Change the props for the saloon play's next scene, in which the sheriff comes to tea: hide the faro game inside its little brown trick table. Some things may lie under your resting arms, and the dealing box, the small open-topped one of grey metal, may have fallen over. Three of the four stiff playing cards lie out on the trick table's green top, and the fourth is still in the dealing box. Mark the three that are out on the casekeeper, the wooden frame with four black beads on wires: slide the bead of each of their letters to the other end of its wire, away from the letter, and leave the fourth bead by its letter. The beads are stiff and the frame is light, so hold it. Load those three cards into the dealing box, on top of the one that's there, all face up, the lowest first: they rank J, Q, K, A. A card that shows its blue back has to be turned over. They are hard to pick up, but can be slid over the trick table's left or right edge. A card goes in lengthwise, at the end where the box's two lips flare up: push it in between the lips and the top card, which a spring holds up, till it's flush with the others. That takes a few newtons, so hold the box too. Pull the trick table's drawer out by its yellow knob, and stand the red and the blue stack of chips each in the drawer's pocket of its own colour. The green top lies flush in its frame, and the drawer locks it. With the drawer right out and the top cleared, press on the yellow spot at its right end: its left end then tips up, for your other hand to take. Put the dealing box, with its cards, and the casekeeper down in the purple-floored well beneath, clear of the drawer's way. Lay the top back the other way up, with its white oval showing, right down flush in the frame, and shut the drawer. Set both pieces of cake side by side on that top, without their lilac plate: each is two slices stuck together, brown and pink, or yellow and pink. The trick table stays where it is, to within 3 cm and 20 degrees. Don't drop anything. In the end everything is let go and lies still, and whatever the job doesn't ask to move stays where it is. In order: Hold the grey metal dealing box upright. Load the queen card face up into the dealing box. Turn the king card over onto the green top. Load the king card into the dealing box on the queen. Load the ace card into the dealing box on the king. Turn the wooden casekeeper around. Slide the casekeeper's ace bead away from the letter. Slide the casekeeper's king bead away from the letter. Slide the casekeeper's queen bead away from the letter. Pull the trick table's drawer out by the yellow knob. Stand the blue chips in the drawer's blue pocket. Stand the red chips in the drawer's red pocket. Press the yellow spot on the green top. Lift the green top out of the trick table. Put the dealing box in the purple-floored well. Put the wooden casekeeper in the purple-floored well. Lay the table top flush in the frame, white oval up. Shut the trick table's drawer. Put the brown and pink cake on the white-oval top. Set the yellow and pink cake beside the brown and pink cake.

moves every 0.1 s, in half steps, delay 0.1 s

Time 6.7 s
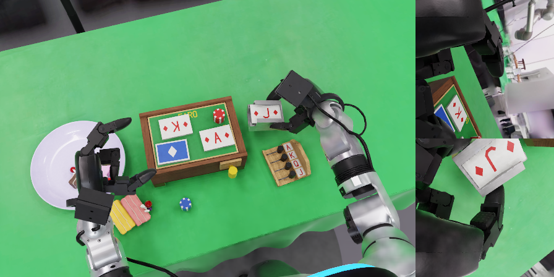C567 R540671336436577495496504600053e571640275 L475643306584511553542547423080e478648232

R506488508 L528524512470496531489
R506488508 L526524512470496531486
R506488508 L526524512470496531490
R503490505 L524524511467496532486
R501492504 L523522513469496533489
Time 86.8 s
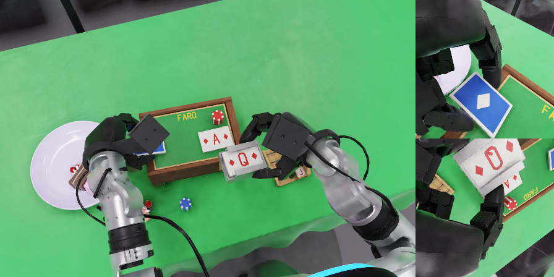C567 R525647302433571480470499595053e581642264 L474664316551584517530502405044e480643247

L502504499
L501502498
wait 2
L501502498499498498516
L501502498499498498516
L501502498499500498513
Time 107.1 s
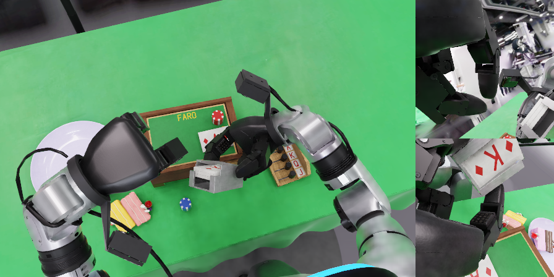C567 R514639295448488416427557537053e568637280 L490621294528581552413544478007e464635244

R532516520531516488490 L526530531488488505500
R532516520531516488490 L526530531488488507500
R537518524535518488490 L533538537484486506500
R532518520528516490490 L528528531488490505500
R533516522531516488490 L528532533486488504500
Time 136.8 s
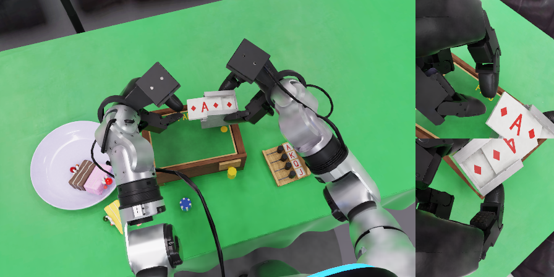C567 R514645328431570480488516598053e562634284 L490647325575566499511485402008e485631261

hold
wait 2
L512500502
L524500503
L530500505
L526502504
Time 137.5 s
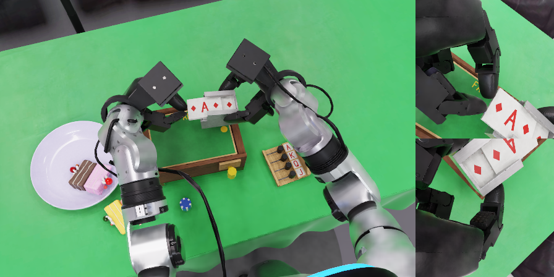C567 R514646328431570480488516598053e562634284 L493647325576565499510486402006e486632261

L520504502
L512504502
L512506502
L515506500
L516506501
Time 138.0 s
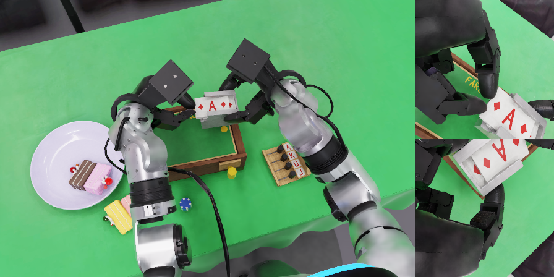C567 R514646328431570480488516598053e562634284 L496646326576565499511486402006e488632262

L518506501
L512506502
L504506499
L502506499
L502504499
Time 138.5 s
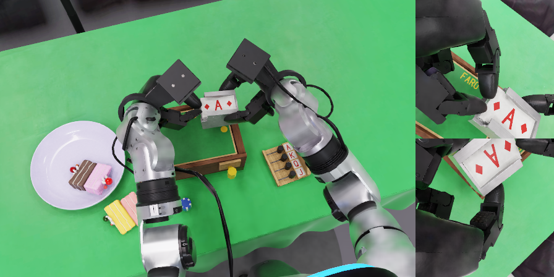C567 R514646328431570480488516598053e562634284 L499647326576565499511486402006e490632262

L502504499
L502504499
L502504499
L500504500
hold
hold
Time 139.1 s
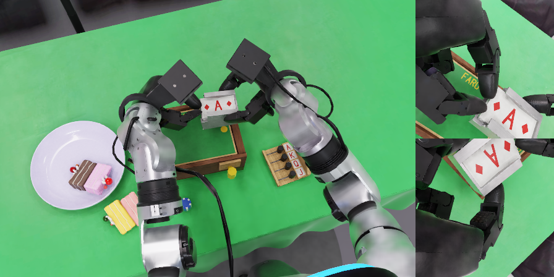C567 R514646328431570480488516598053e563634284 L499647326575566499511486402006e490632262

hold
R526508504502502492490
R552514507504504487490
R572520509506504481490
R579524509506504479490
R575522508508504479490
R574524510508504479490
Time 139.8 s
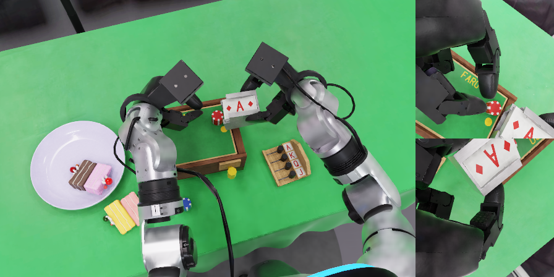C567 R526649329438577483491514599053e570633282 L499647326576565499511485402006e490632262

R578526511508506479490
R580526513508506479490
R581532514508508479490
R583536516508508479490
R583536516508508479490
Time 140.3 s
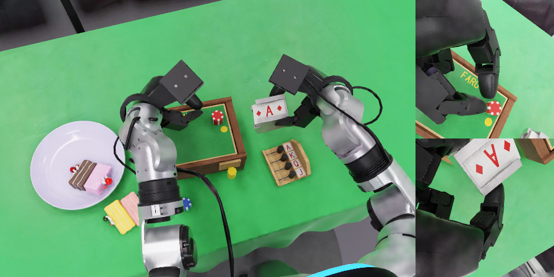C567 R541655330450586488493510599053e579633278 L499647326576566499511485402006e490632262

R583538516510508480490
R583540516510508480490
R583542516508510481490
R585542517508510479490
R585544515508510479490
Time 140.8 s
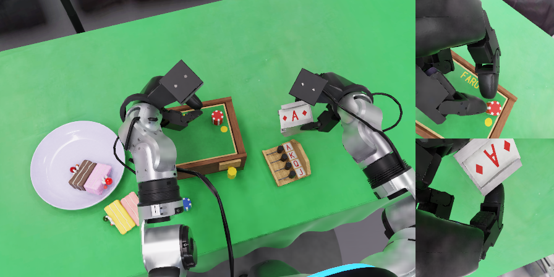C567 R555664332461592493496505600053e584633274 L499647326576566499511485402006e490632262

R570532510507508483490
R550530507503506489490
R538530505503506490490
R532534505502508492490
R522536502502506494490
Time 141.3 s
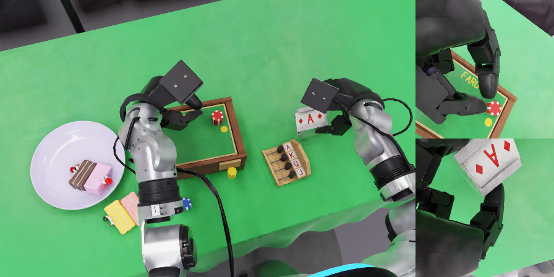C567 R564671334468595498498502600053e585633273 L499647326576566499511485402006e490632262

R518524501501504496490
R518512501501504496490
R522508502501504496490
R529512502499506496490
R533516502499506496490
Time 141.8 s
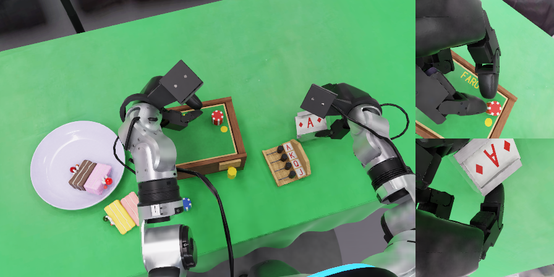C567 R565675334468595498498502600053e584634273 L499647326576566499511485402006e490632262

R534518500499506496490
R536522498499506496490
R534524498499506498490
R528518496499506498490
R526518497497506497490
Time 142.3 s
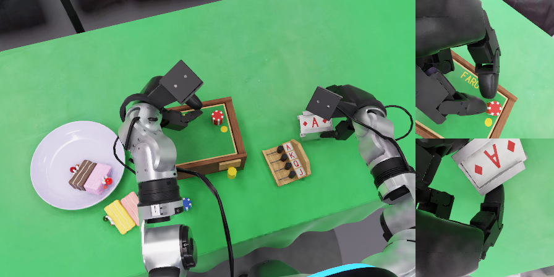C567 R569678335469595499498500600053e583634273 L499647326576566499511485402006e490632262

R524518497497504497490
R526520495497506497490
R525522495499506498490
R525522495497506497490
R525522495497504497490
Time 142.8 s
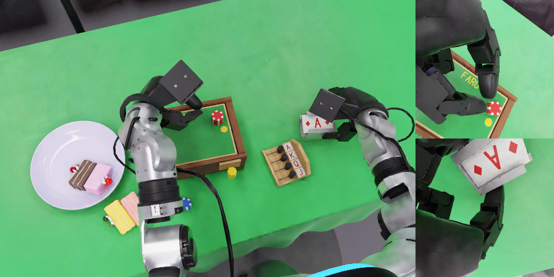C567 R570680335468595499499500600053e582634274 L499647326576566499511485402006e490632262

R521516494497504495490
R518512495497504495490
R516510494497504495527
R516510494497504495527
R516508494497504495519
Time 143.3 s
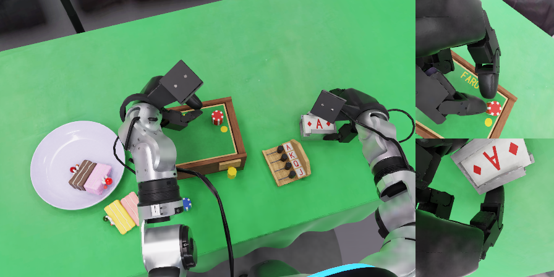C567 R571681335468595499499500600057e582634275 L499647326575566499511485402006e490632262

R516508494497504495514
R514508494497504497510
R512506495499504498508
R509504497498502499506
R504502499500502500506
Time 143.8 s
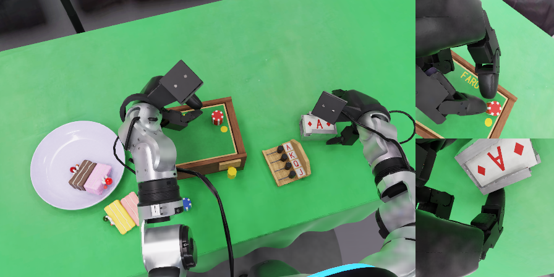C567 R573682334470595499500501600068e582634275 L499647326575566499511485402006e490632262

R500500500500500500506
R499498502502500501505
R498498501500500500505
R498498501500500500505
R498498499500500500505
R500500500500500500505
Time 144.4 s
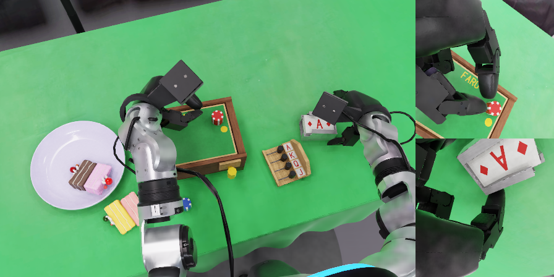C567 R573682334470595499501501600068e582634275 L499647326575566499511485402006e490632262

R500500500500500500505
R502502499500500500505
R501500498500500500505
R500500500500500500505
R500500500500500500505e514476510
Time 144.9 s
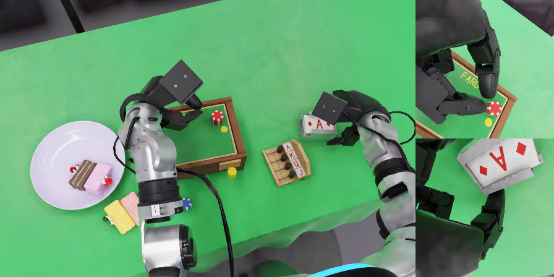C567 R573682334470595499501501600068e582634275 L499647326575566499511485402006e490632262

R500500500500500500505e516466517
R499504498498500501505
R496512493495500503505
R506500502500502500505
R510490507504504499505
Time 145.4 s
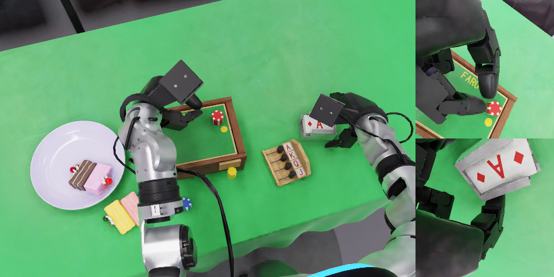C567 R572683333470595497499503600068e583631276 L499647326575566499511485402006e490632262

R508492507504504499505
R505494506502502499505
R503496503501500498505
R503498503501500498505
R504500501500502500505
